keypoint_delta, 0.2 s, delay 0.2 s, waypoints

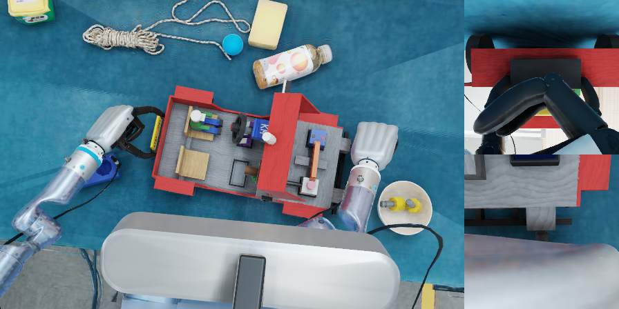R 295 1051 190, -16 99 3, 20 0 98, 29, tips -31 98 112, -51 120 134, -53 87 95, -55 85 65, -70 83 53. L -167 1037 218, 92 34 -18, 19 0 98, 80, tips 28 85 133, 44 150 141, 38 76 82, 48 74 63, 62 70 51. Camera 1112, 0 99 17, 100 0 0

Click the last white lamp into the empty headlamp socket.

R496500500505500528493500472t500500500i500500500 L501500500491501455508499544i500499500
